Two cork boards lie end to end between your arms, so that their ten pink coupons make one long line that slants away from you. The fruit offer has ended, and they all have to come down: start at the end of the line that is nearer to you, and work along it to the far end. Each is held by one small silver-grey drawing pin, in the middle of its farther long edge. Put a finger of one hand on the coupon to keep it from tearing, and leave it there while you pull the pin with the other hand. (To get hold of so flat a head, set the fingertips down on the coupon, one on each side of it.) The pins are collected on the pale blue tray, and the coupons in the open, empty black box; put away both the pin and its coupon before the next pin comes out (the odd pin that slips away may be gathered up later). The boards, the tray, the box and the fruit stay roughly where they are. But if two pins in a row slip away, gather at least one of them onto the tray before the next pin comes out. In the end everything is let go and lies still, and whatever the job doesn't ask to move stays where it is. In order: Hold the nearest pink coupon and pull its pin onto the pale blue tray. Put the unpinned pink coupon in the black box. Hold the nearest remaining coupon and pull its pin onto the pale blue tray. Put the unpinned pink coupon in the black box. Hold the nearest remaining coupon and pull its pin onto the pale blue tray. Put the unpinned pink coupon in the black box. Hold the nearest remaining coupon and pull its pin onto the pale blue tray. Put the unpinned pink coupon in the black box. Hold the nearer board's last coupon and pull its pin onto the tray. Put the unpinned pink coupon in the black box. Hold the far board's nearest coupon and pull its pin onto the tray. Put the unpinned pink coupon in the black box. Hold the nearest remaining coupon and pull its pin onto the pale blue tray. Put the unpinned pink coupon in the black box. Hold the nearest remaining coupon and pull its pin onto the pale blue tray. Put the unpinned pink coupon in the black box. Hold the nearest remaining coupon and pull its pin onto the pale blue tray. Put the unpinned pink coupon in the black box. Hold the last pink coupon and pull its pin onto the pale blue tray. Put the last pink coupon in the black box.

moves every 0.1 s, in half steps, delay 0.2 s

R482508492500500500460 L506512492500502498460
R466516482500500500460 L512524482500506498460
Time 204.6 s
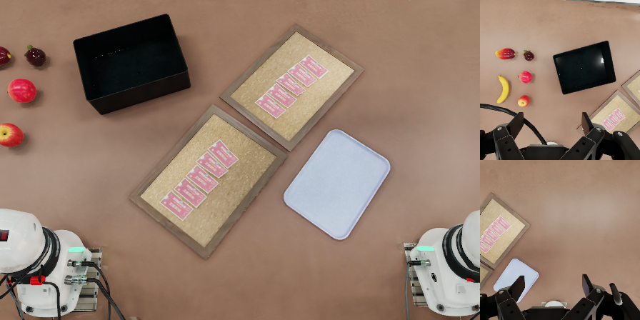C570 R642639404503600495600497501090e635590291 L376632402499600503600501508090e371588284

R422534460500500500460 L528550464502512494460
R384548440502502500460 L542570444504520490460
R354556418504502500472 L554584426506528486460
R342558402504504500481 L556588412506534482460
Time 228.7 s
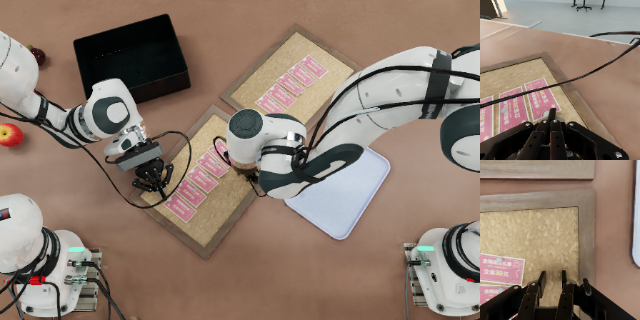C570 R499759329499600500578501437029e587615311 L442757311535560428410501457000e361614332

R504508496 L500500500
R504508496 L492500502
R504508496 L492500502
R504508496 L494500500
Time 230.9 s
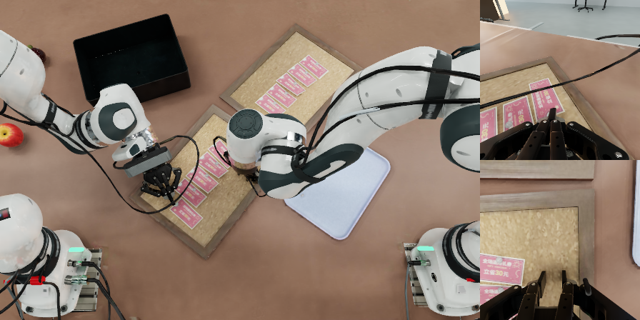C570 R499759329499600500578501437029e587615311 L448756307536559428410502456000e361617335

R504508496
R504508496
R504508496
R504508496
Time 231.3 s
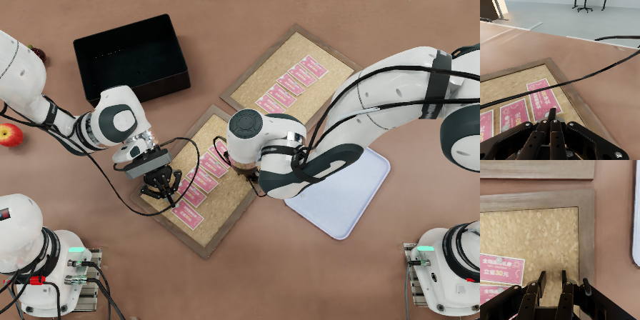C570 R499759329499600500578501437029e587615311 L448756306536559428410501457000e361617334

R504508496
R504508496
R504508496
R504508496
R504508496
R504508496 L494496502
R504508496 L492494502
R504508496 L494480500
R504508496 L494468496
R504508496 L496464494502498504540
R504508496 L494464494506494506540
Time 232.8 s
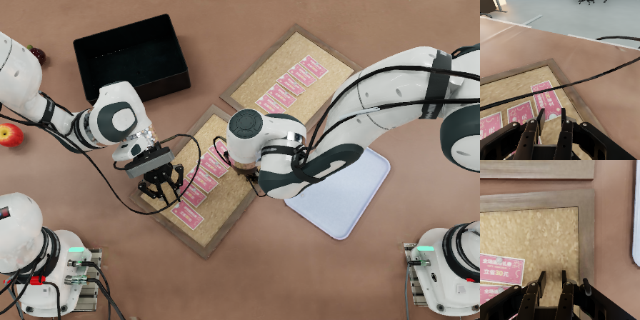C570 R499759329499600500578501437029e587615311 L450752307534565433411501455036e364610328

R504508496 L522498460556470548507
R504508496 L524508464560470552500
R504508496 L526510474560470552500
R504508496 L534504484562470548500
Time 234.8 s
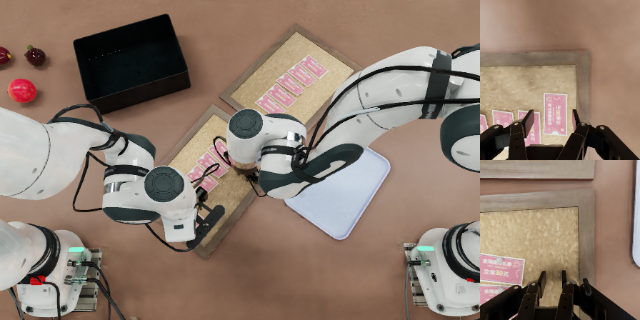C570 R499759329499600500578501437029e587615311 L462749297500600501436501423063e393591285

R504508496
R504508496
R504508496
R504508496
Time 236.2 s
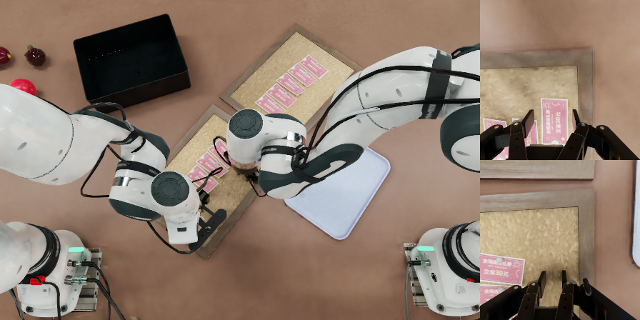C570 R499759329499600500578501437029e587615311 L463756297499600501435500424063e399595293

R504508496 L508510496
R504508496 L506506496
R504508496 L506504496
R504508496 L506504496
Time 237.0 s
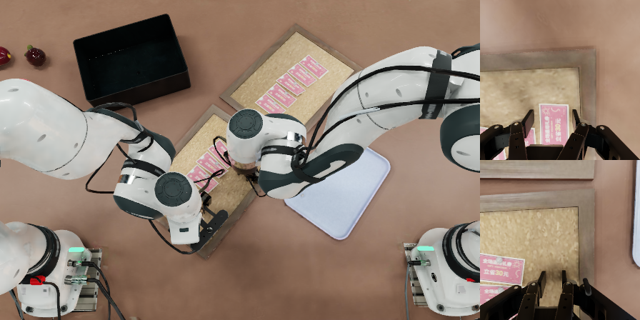C570 R499759329499600500578501437029e587615311 L463759297499600501434500425063e402597297

R504508496 L504504494
R504508496 L502504494
R504508496 L500502496498500500460
R504508496 L500500496498500500460
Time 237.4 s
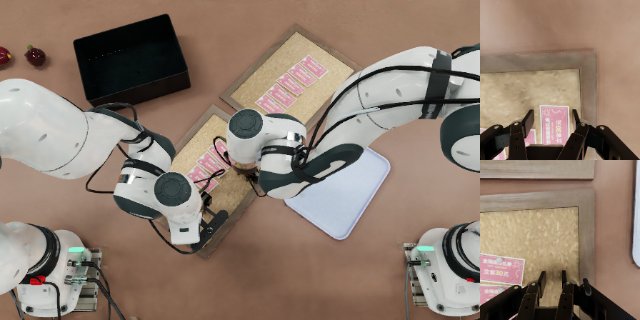C570 R499759329499600500578501437029e587615311 L464760296500600500434500425063e402597297

R504508496 L500500496498498500460
R504508496 L500500500500500500460
R504508496 L500500500500500500460
R504508496 L500498500500500500460
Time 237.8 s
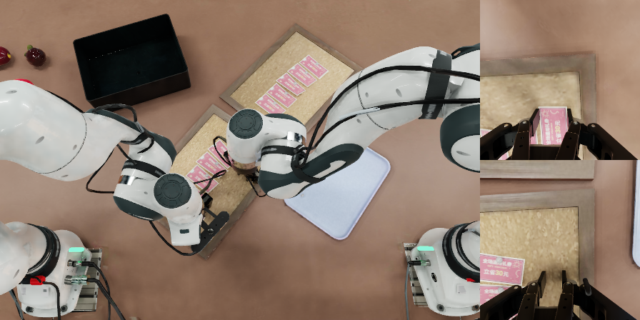C570 R499759329499600500578501437029e587615311 L465759296501600501434501425046e402597296

R504508496
R504508496 L500492500
R504508496 L500486500
R504508496 L500474500
R504508496 L500462502
R504508496 L494442514
R504508496 L486424530
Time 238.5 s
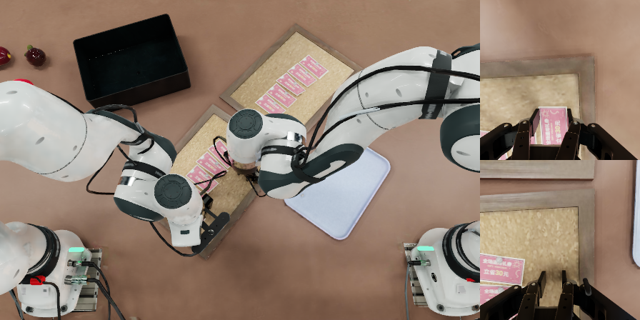C570 R499759329499600500578501437029e587615311 L466758294501600499434500425046e401596295

R504508496 L464410578506502502490
R504508496 L440404622510502504490
R504496498 L416416660512502504490
R502486498 L406432676512502504490
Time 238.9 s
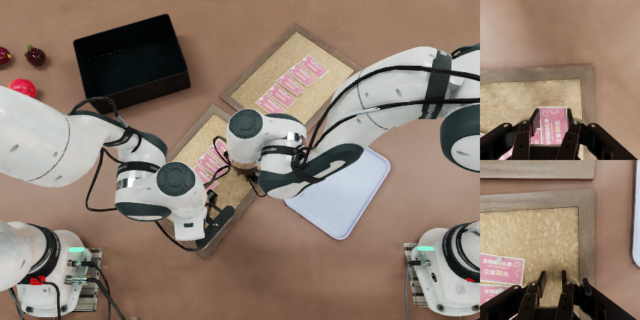C570 R499759329499600500578501437029e587615311 L468748299503600496434498425046e395593290

R502474498 L406446674508500504490
R502462498 L412454668
R486450494 L420458662
R470442488 L430456660
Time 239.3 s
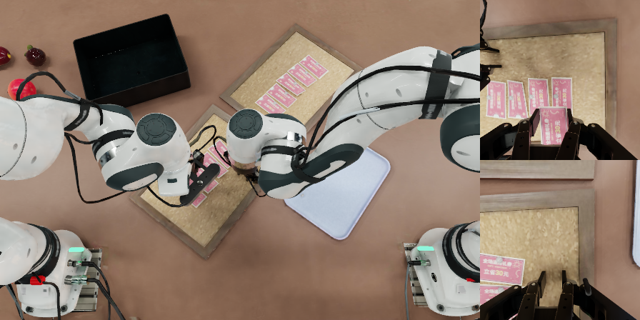C570 R499759329499600500578501437029e587615311 L459741324502600501434502425046e388590283

R440432476 L436454660
R416428466 L440456660
R396436458498504498500 L442460660
R384448452496504498500 L444468662496504502490
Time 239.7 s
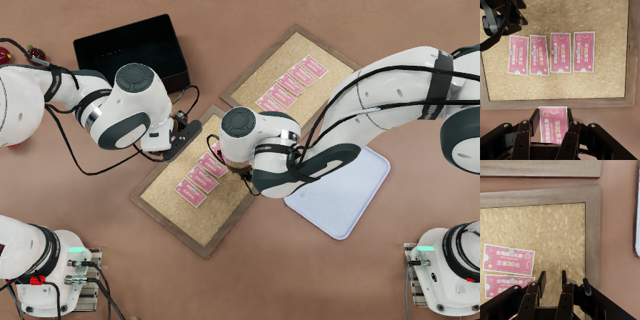C570 R494754329499600501578502438029e586616310 L448735349502600502435503424046e384589287

R378462452494504498500 L446476664496506502490
R376472456492504498500 L448484666494506502490
R388486466492504500500 L448492666494504500490
R400494474492504500500 L450496668494504500490
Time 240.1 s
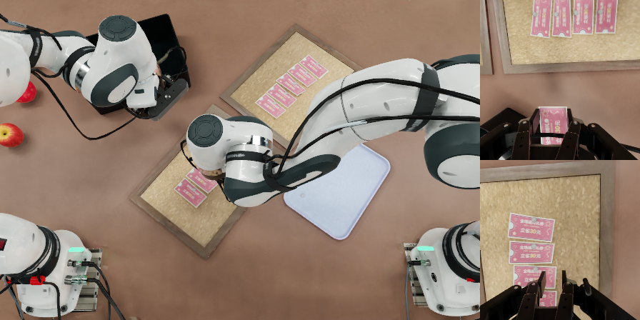C570 R477748323500600503578502437029e579620307 L439729374501600504435503424046e382591295

R430498482494504500500 L450512668494504500490
R452496488494504498500 L452524668494506500490
R474486494494504498500 L462568644494506500490
R486476498494504498500 L470606620492506498490
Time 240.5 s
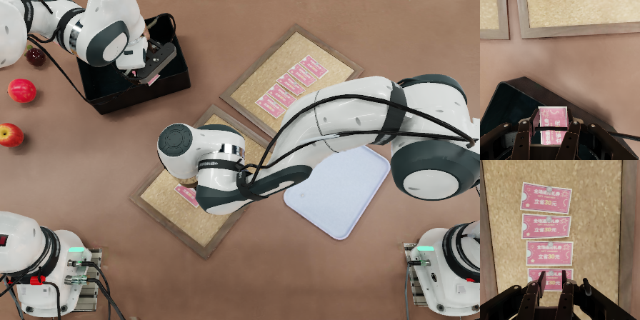C570 R464751319500600502577502437029e571630305 L430729399500600504435503424046e381597310

R494466498 L484628580492504498490
R498462496 L496630552494504498490
R500462494 L504598534498504496490
R500464492 L506562522
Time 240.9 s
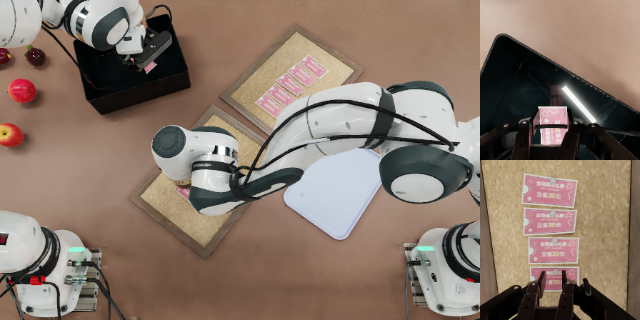C570 R461753319500600502577501436029e569634305 L424747416500600501435501424046e380610327

R502466492 L506524516
R504472494 L504500512
R506478496 L504488510
R508486498 L502486508
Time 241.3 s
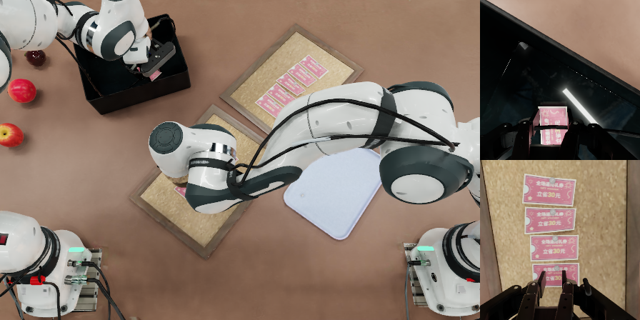C570 R460751319500600500575500434029e569633305 L424757418501600500434501425046e380617335

R508494498 L500490506500502500514
R508502498 L500492506500502500513
R508506498 L500492506500502500513
R506506500 L500492504500502500506
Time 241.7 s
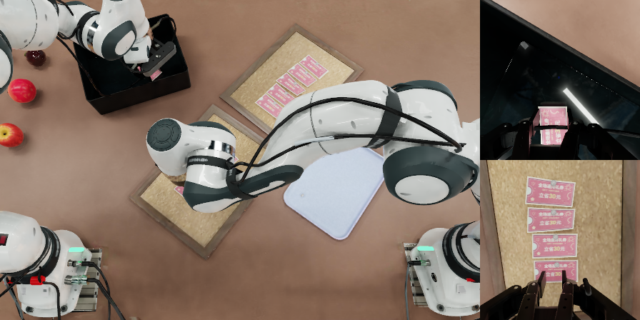C570 R461748318501600500576499435029e569632305 L425757418501600501434501425052e381617335

R504502502 L502492504
L502492504
R498498504 L502492504
R498498504 L500494502
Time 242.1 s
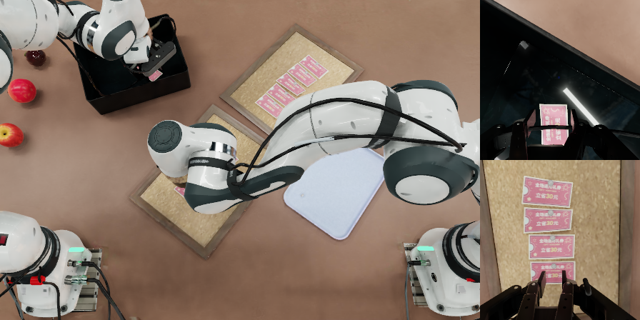C570 R462749318501600499576499435029e569632305 L425757419501600501434501425059e381617335

L498494500
L498496498
L498498496
L498498496
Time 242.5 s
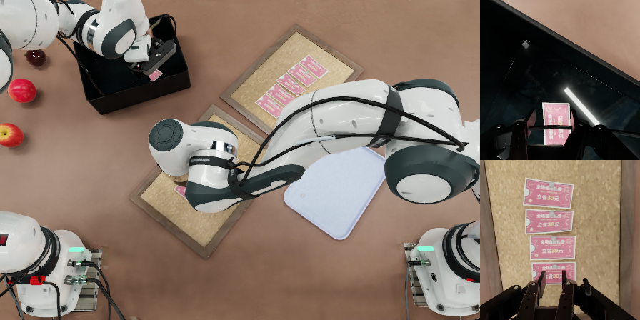C570 R462749318501600500576499435029e570631305 L425756419501600501434502425059e381617335

L500498496
hold
hold
hold
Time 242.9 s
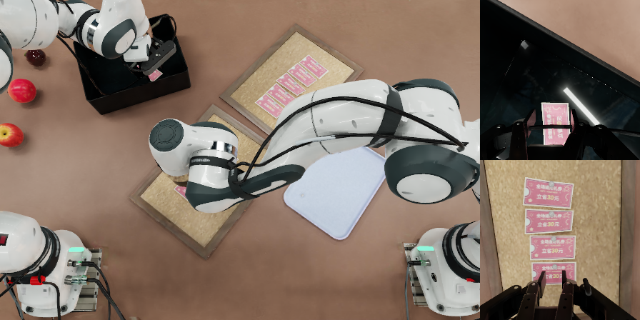C570 R462749318501600500576499435029e570631305 L425756419501600501433501426059e381617334

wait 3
L500476496
L502456494
L504404480
L504362468
L508350424498498496460
L510356382496500494460
L512404334488502488460
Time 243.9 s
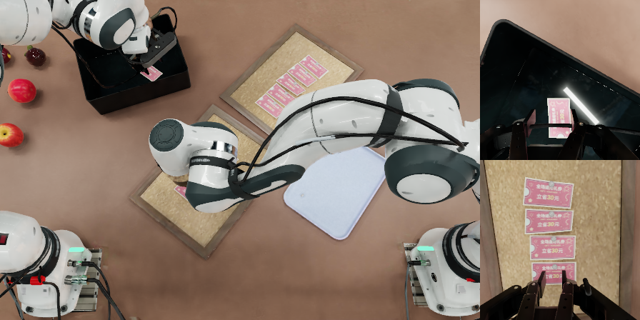C570 R462749318501600500576499435029e570631305 L428741418501600501433501426056e380610327

L512448304482502484461
L508488292474504476477
L506510294470504472485
L506524302464504466500
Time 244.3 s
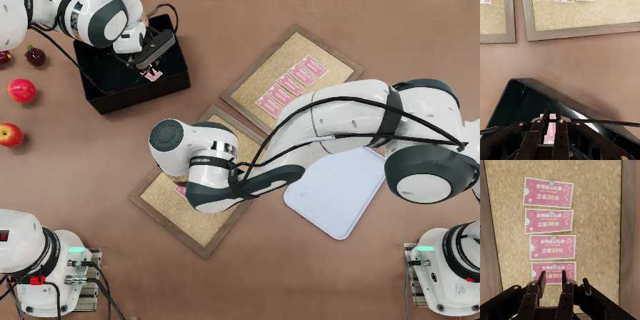C570 R462749318500600499576499435029e570631305 L434728394510599491431500427000e379598312

L506528308462504464500
L510534314460504462500
L512538318460504460500
L518544324460504462500
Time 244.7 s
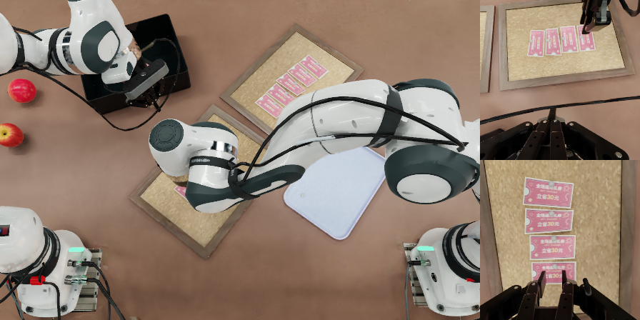C570 R462749318500600499576499435029e570631305 L438731368526592472428499430000e378594304

L522550328462504462500
L530560350466502466500
L536568368468500470500
L538570398472500476500
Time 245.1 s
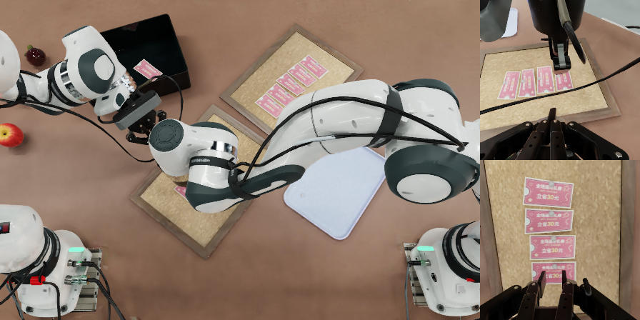C570 R462749318500600499576499435029e570631305 L442736340542577451424499434000e378594304

L538568424478498480500
L532558454486496488500
L526546474494494494500
L518528492498492498500
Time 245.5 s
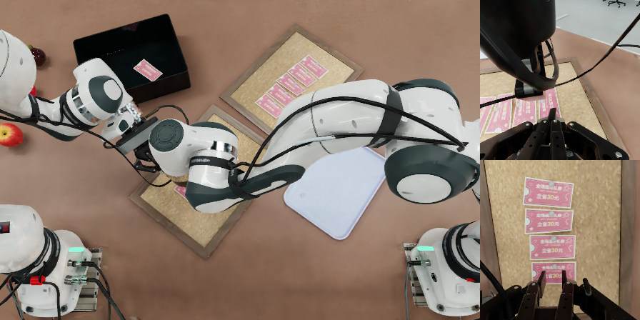C570 R462749318500600499576499435029e570631305 L448746322549562439422500437000e376599315

L512516504502492500500e486514520
L506510508502494500500e486506510
L502508510502494502500
L498510508502494502500
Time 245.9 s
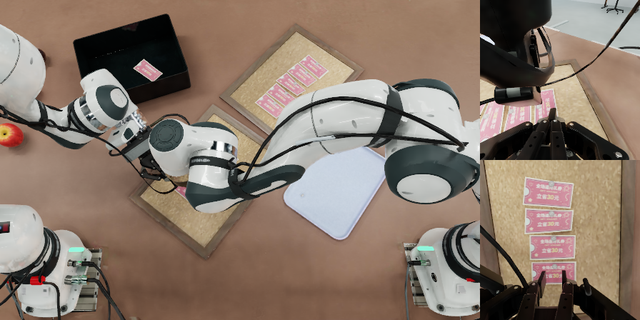C570 R462749318500600499576499435029e570631305 L450748320550561438422500437000e376603320

L498510506502494502500
L498510504500494502500
L498508500
L498506496
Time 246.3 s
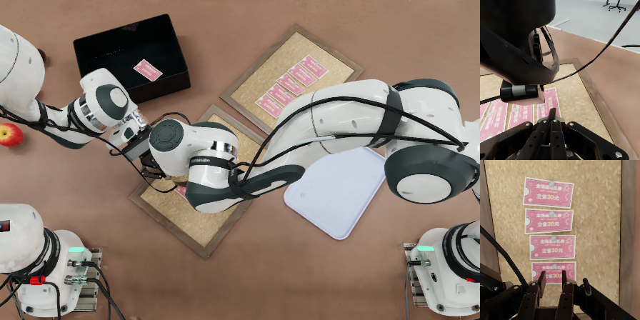C570 R462749318500600499576499435029e570631305 L450748321551561439423501436000e375603320

L500502496
L500500496
L498498496
L498498498
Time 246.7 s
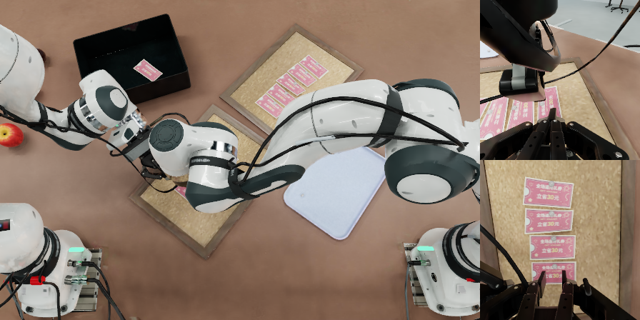C570 R462749318500600499576499435029e570631305 L451749321552561440424500435000e374604321

L496498498
L496498498
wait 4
R502516500 L500508498
R502532500 L502520494
R504546500 L506530490
R506558500 L510538486
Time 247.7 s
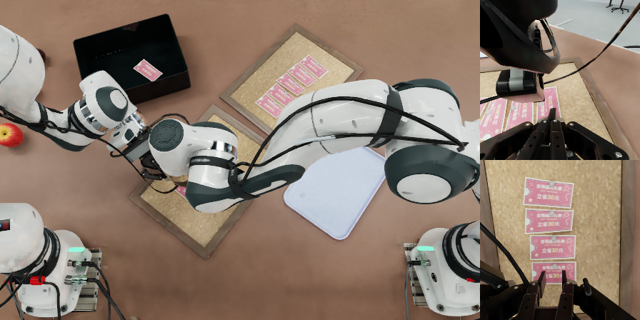C570 R462749318501600499576499435029e570632305 L450750321552561440424500434000e374604322

R502556502 L514538486e482540548
R502548504 L516536488e476542550
R500536506 L514528492
R498524508 L506522496496504496500
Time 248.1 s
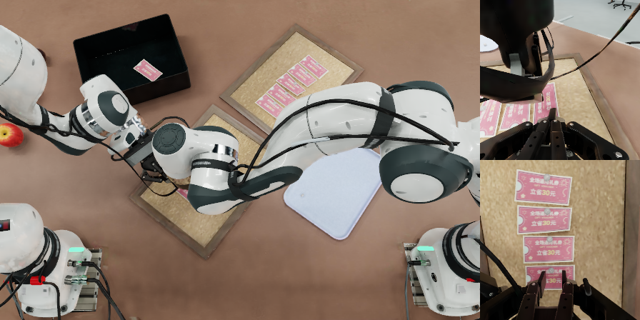C570 R462755317501600498576498435029e569634305 L450753320551563442425499434000e374605323

R498518510506500502500 L502518500498504496500
R496514510506500502500 L502514502498506496500e466532534
R498516510506500502500 L504514502498506496500e464532534
R498516508506500502500 L504512500498504496500
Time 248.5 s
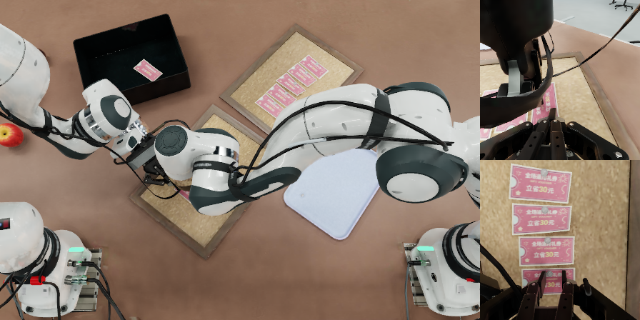C570 R463757317501600497576498435029e568635306 L451755319552563442425499433000e372608326

R498516508506500502500 L504512500
R500516508506500502500 L504512498
R500516508506500500500 L504512496498506498500e472528528
R500514506 L506510498e474526524
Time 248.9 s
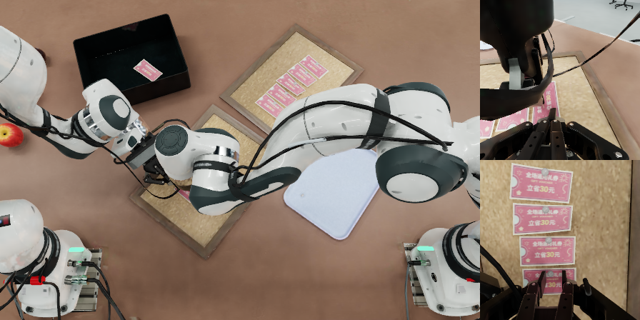C570 R462758317500600498576498435029e568636306 L451756319552562442425500434000e369609328

R500510502 L506508502
R500508502 L506508502
R500508502 L506506502
R500508502 L506506502
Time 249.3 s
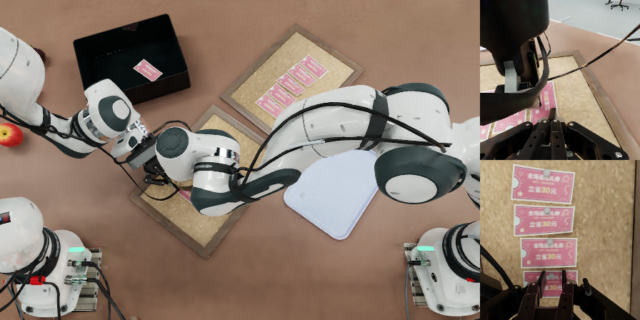C570 R462758318500600499576499435029e568636306 L451756319551561440424500435000e367611330

R500506502502500500471 L506506502
R500504502502500500471 L506506502
R500504502502500500472 L506506502
R504506500500502500488 L506506502e496510510
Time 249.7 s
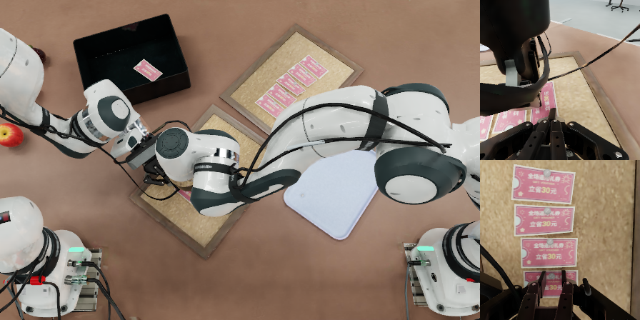C570 R462758318500600500576500435012e568636305 L451756319551561440424500435000e366612330

R506506498500502498491 L504506504e496508508
R506506498500502498491 L504506504
R506506498500500498491 L502506504
R506506498 L502506504
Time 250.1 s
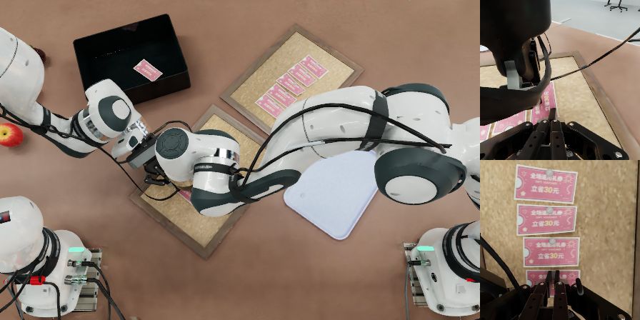C570 R462758318499600500576500435009e568636305 L451756319551561439423500436000e366612331

R506506498 L502506504
R506506498 L502506504
R506506498 L502506504
R506506498 L502506504
R506506498 L502506504
R506506498 L502506504
R506506498 L502506504
R504498498 L502506504
R504490498 L502506504
R504478498 L502506504
R504466498 L502506504e482512510
R510446498 L502506504e478514512
R518426498 L502506504
R566416498 L502506504
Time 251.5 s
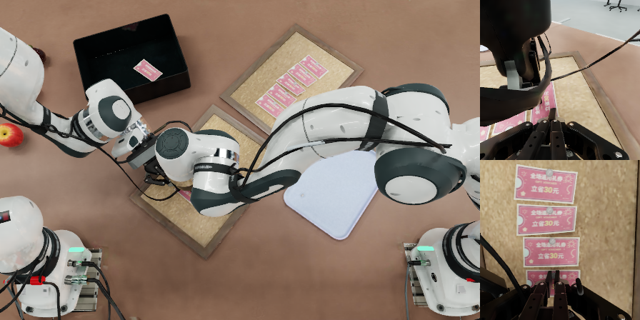C570 R462758318500600500576500435009e568635305 L451756319550561439423500436000e365612331

R614410498 L500506504
R664424498 L500506504
R698444492 L500506504e486508506
R716460486494502498491 L498500502e484504500
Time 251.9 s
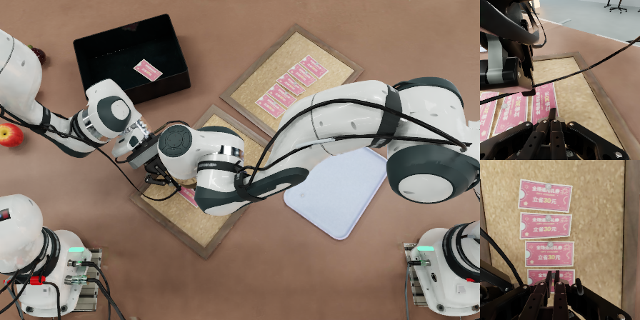C570 R467752319499600502577502436009e572628305 L452756319551561439423500436000e363614332

R720470480 L496494500
R716472478 L494488502
R710470478 L490484502
R706470480 L484482510
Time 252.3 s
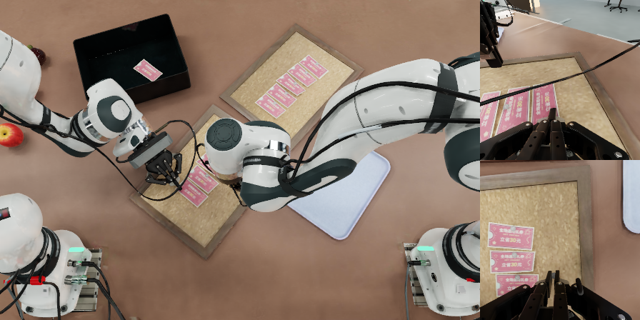C570 R493749320500600501576501435009e586612304 L452756319551561439424500436000e361615333

R704468482 L480482518
R700472486 L478488524
R698476488 L478490528e490492490
R670496490 L480496522e492496494
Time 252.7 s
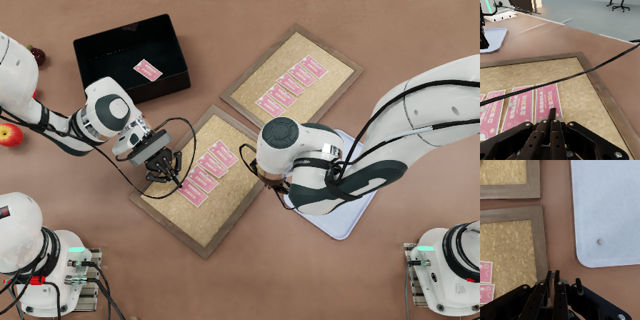C570 R524749319501600499576499435009e601600298 L452755322552561441424501434000e360615332

R644516492 L482500514
R598524492 L488502504
R562526496 L492502498
R532518502 L494502498
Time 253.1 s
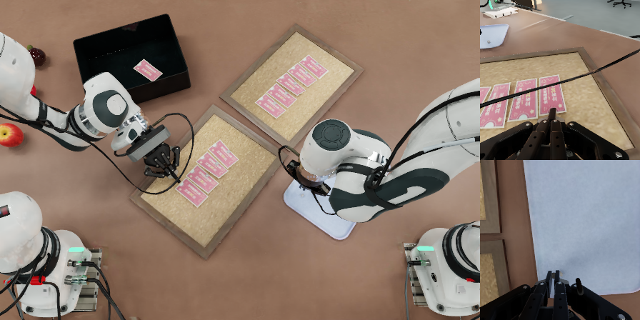C570 R545752317500600499575499434009e609594293 L450756325552563442424501435000e358615333

R514514506 L494502500
R506512502 L492500500
R502512498 L492500500
R500510496 L492500500
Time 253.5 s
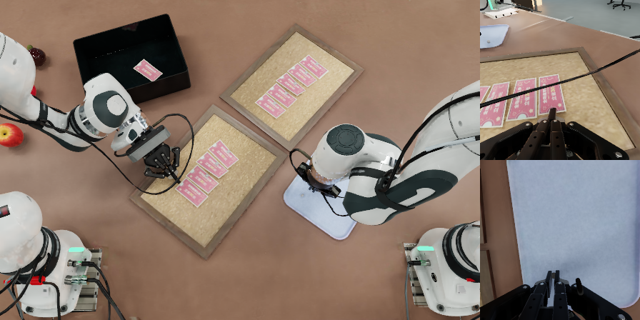C570 R549754318500600500576500435009e610594293 L451757324552562441424501435000e358616333

R500508496 L492500500
R500508496500500500520 L492500500
R500508498500500500520 L492500500
R500508498500500500520 L492500500
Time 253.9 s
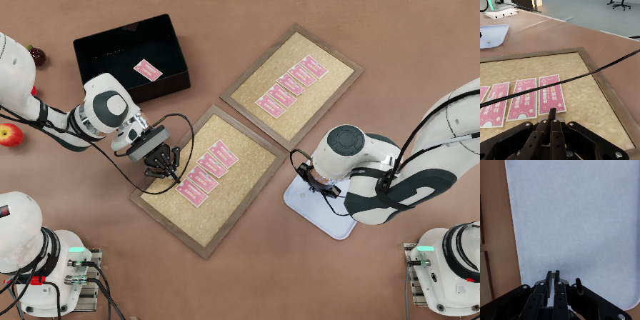C570 R549755318500600500576500435009e609595294 L451757324552562441424501435000e358616333

R500506498500500500510 L496500500
R500506498
R500504498
R500504498
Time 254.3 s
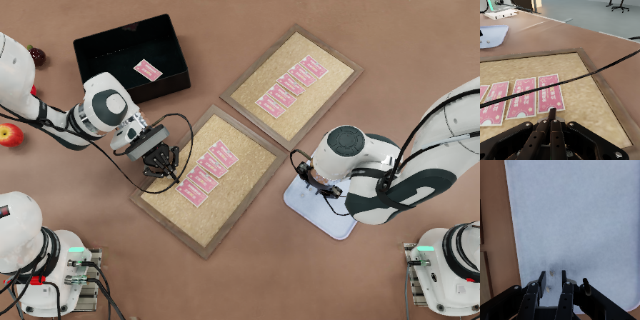C570 R549756318500600500576500435029e609595295 L450757325552561440424500435000e358616334

R498502498
R498502498
hold
hold
